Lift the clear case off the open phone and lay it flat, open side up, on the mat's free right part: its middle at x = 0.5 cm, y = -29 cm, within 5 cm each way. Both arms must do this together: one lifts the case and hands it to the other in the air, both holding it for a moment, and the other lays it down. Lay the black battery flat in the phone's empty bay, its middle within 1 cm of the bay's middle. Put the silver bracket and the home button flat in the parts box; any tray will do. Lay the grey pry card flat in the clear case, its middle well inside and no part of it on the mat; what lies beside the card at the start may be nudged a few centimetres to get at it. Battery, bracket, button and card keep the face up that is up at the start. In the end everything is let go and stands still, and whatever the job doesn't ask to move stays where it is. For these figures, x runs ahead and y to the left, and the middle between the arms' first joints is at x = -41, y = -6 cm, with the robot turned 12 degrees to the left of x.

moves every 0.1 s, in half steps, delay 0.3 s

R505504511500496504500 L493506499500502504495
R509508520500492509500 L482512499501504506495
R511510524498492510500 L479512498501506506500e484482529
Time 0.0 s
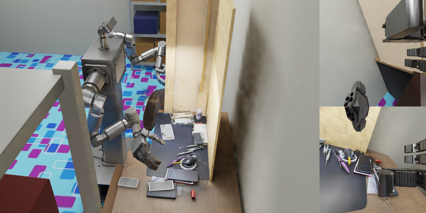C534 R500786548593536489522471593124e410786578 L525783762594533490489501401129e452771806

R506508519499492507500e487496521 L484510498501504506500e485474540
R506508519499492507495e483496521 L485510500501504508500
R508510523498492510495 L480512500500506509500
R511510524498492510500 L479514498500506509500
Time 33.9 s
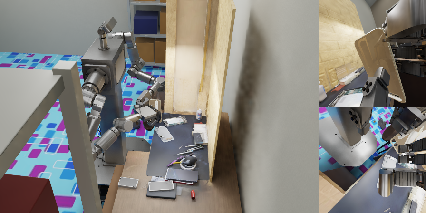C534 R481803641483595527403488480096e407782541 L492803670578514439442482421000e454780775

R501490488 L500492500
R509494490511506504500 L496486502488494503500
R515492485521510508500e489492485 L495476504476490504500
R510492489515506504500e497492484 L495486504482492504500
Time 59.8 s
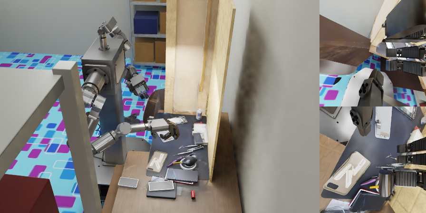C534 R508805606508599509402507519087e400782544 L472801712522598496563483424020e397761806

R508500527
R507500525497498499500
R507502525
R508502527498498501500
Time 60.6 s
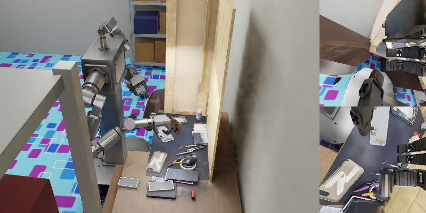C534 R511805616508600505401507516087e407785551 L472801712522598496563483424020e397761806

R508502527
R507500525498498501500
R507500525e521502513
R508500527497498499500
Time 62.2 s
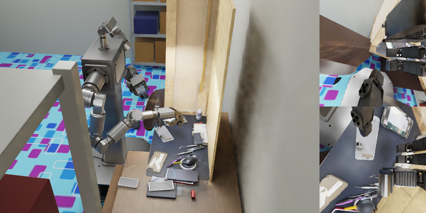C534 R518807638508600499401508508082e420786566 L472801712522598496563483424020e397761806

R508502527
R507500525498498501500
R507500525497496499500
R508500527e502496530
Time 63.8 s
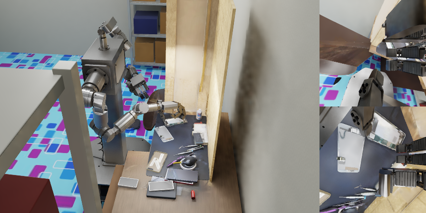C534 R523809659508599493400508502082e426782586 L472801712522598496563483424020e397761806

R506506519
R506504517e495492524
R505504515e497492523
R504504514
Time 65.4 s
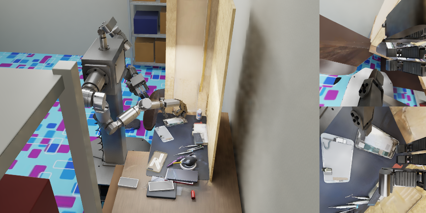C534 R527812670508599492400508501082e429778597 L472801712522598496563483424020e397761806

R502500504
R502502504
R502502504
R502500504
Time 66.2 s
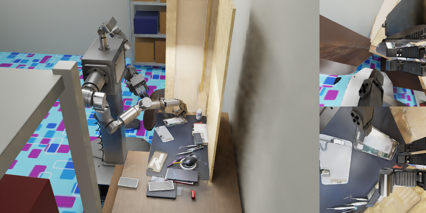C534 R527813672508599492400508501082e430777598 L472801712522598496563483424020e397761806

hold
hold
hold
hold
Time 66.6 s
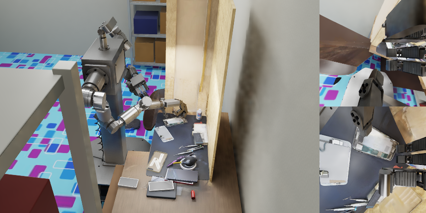C534 R528814672508599491400508501082e432777597 L472801712522598496563483424020e397761806

hold
R499504498501498502500
R498506496500498504500
R498508496501498506500
R498506496
R498506496500498504500
R498506496
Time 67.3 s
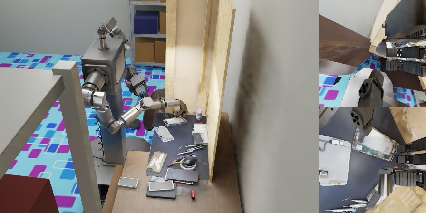C534 R528814672506600492400506500082e433777596 L472801712522598496563483424020e397761806

R499504498500500504500
R499504498
hold
R499504498499498503500
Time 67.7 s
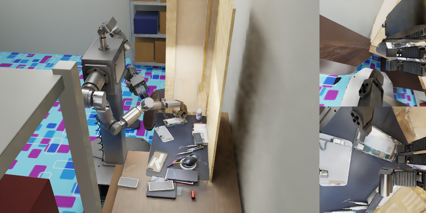C534 R527815671503600492400503499082e435777595 L472801712522598496563483424020e397761806

R499504498500498504500
R499504498
R498506496501500502500
R498504496500498504500
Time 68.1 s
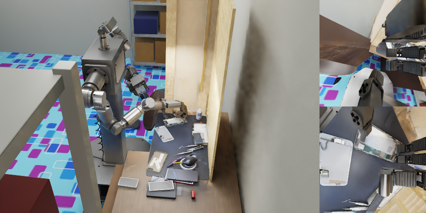C534 R527816671501600492400501498082e436777594 L472801712522598496563483424020e397761806

R499504498
R501504497501500502500
R499504498
hold
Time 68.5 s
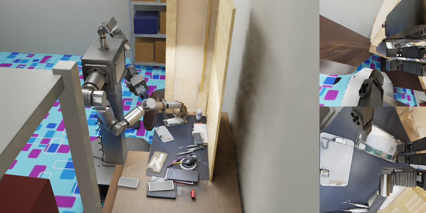C534 R527817671499600492400498497082e438777592 L472801712522598496563483424020e397761806

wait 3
R500502500
R502504499
R500504500
R500504500
R502504499
R500506500
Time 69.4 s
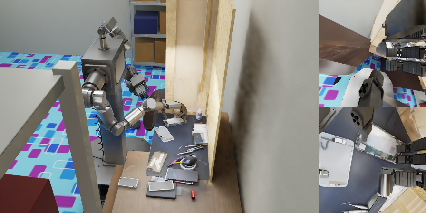C534 R527817671498600493400498497082e438777592 L472801712522598496563483424020e397761806

R499506498
R499504498
R500504500
R500506500
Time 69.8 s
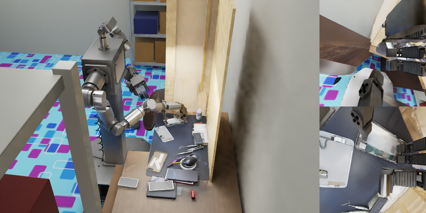C534 R527819670498600492400498497082e438777592 L472801712522598496563483424020e397761806

R500506500
hold
R500502500
R500504500
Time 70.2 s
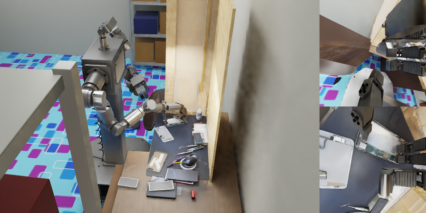C534 R527820670498600492400498497082e438777592 L472801712522598496563483424020e397761806

R500506500
R500506500
R500504500
R500504500
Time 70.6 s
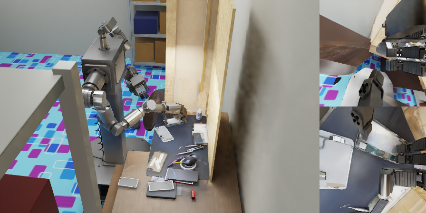C534 R527821670498600492400498497082e437777592 L472801712522598496563483424020e397761806

hold
R502504499e509498496
R502504499e509498496
R501504497
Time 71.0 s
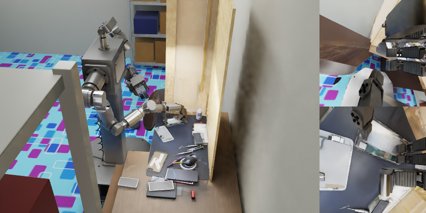C534 R527821670498600492400498497082e437777593 L472801712522598496563483424020e397761806

R500506500
R500506500
R500506500
R500504500
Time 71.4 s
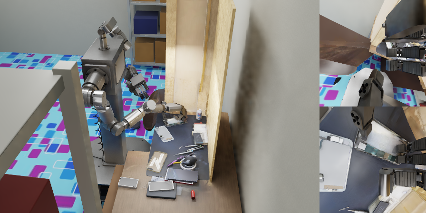C534 R527822671498600493400498497082e438777592 L472801712522598496563483424020e397761806

R500500500
hold
R500500500
R502498499
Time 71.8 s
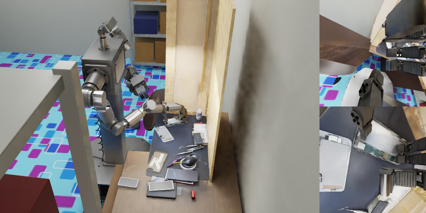C534 R528822671499600493400499497081e438776593 L472801712522598496563483424020e397761806

hold
hold
hold
R508500499
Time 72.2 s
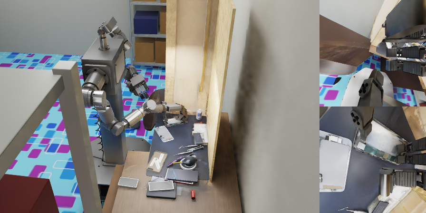C534 R527822671499600493400498497081e438776593 L472801712522598496563483424020e397761806

R518500496
R521500497
R521500497
R518500496
R512500497
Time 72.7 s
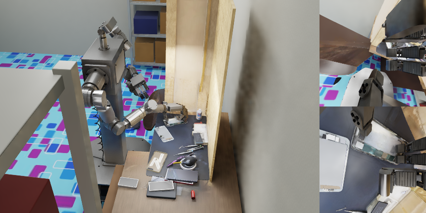C534 R529822671498600493400498497080e440776593 L472801712522598496563483424020e397761806

R510500498
R514500498e522492495
R514500498e524490494
R513500494
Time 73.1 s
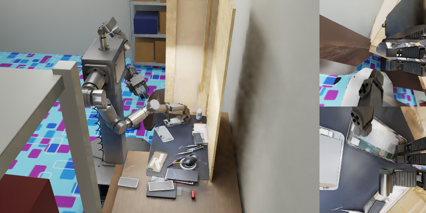C534 R533822671498600494400498497080e443774593 L472801712522598496563483424020e397761806

R511500495
R510502498
R510502498
R510500498
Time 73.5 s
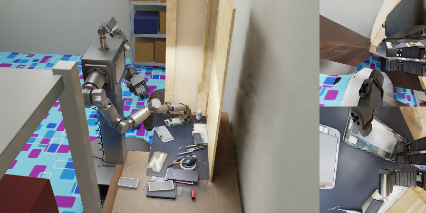C534 R535821671498600494400498497079e446772592 L472801712522598496563483424020e397761806

R507500497
R507500497
R507500497e517492494
R505502498e517492494
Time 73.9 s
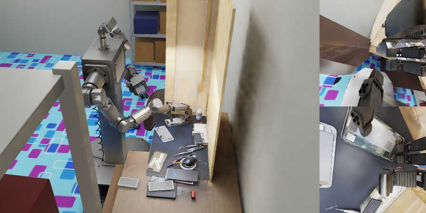C534 R537821671498600494400498496079e448771592 L472801712522598496563483424020e397761806

R506502495
R506500495
R504500498
R504502498
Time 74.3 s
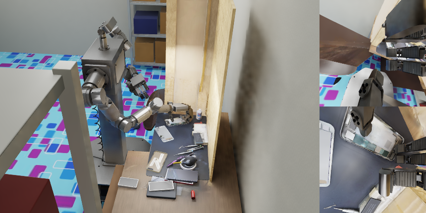C534 R538821670498600494400498496079e450770592 L472801712522598496563483424020e397761806

R505500498
R505500498
R505500498
R505500498
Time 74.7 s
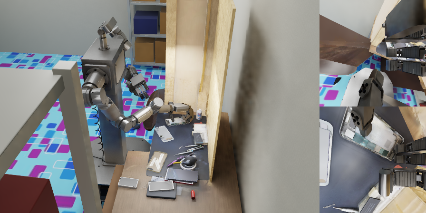C534 R539821670498600494400498496079e451770592 L472801712522598496563483424020e397761806

R505502498498500501500
R505502498
R504500498
hold
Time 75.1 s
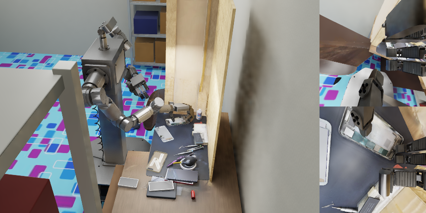C534 R540821670498600494400498496079e451769592 L472801712522598496563483424021e397761806

Re508496494
Re508496494
R503502497
R500500500
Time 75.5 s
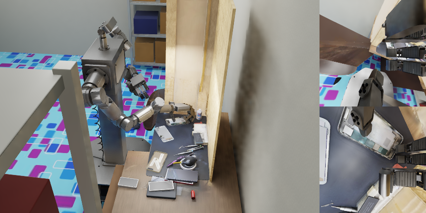C534 R541821670498600493400498496081e452769592 L472801712522598496563483424021e397761806

R500500500
hold
hold
hold
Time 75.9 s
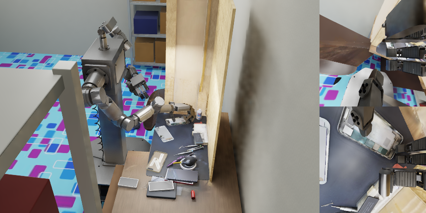C534 R541821670498600493400498496081e453768591 L472801712522598496563483424021e397761806

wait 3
R488488499
R478474499501498497500
R474482501505498496500
R474492505506496493500
R474496505503496492500
R474496505503496492500
R474496505505496491500e452524502
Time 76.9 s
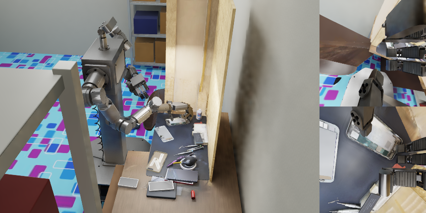C534 R537818669500600494400500496081e450772588 L472801712522598496563483424021e397761806

R484498503e463516506
R483500506503498497500
R481498506504496494500
R478502505504496494500
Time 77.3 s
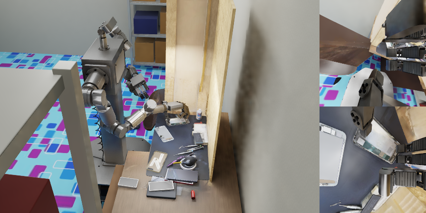C534 R531818670506600496400506492081e442777587 L472801712522598496563483424021e397761806

R480500505504496494500
R482500504502496495500
R486500504502498495500e464508514
R486500504502498495500e462506517
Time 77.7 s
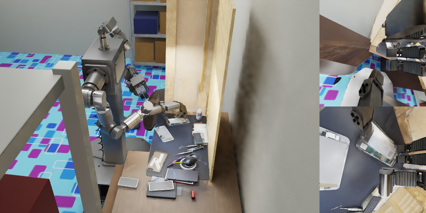C534 R527817672511599499401511490081e436779587 L472801712522598496563483424021e397761806

R486500504503498497500
R490500502503498497500
R491500504
R495500502
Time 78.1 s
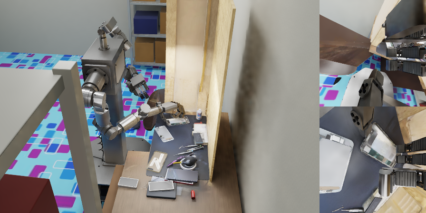C534 R524818671514599500402514489081e430781588 L472801712522598496563483424021e397761806

R495500502501498497500
R493498503
R492500501501500497500
R494500501503500497500
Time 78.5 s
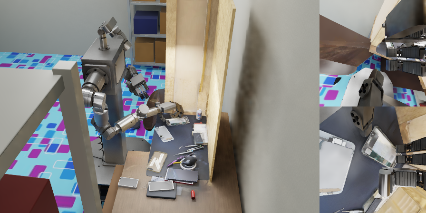C534 R522818672516599502402516488082e426781589 L472801712522598496563483424021e397761806

R495500502
R496498502e496500500
R496498502501498497500
R496500500
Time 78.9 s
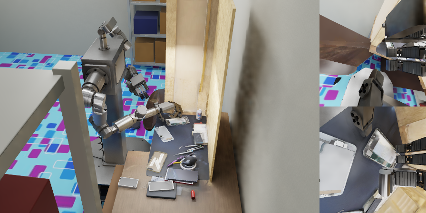C534 R521818672518598503403518487082e422781591 L472801712522598496563483424021e397761806

R495500502
R496500502
R496500502501498497500
R496498502
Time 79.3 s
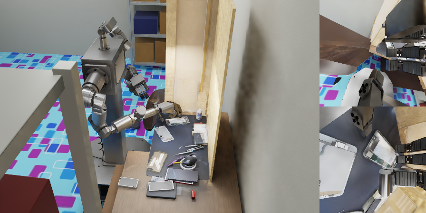C534 R519818673519598504403520486082e420781592 L472801712522598496563483424021e397761806

R495498502
R496500502502500499500
R496500502e479492521
R496500502501500497500
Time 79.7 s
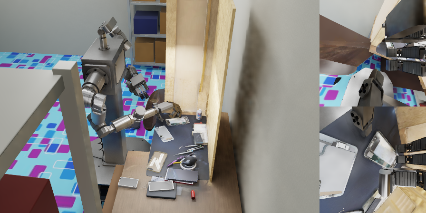C534 R519818673521598504403521486082e418781594 L472801712522598496563483424021e397761806

R497498503
Re500502496
hold
hold
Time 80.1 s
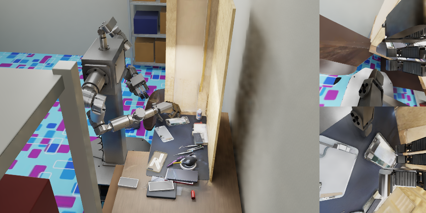C534 R518819673522598505403522486082e414780597 L472801712522598496563483424021e397761806

hold
hold
hold
hold
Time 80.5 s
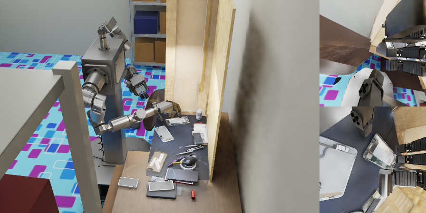C534 R518817674522597506404523486082e414780598 L472801712522598496563483424021e397761806

R501502502500496500500
R500502504501492502500
R502504504498494501500
R500502504498494501500
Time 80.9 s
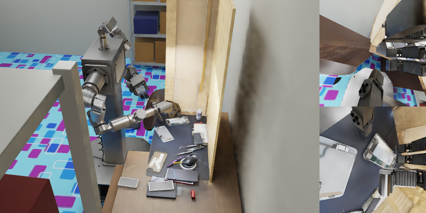C534 R518818673522597506404523486082e415780597 L472801712522598496563483424021e397761806

R500502504501494502500
R502502504500494500500
R502502504500494500500
R500502504500494500500
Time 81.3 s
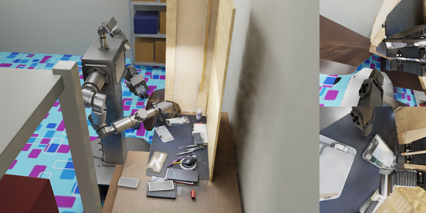C534 R518818674521598506404522482082e420781592 L472801712522598496563483424021e397761806

R500502504498494501500
R500502504498494501500
hold
R501502502501496502500
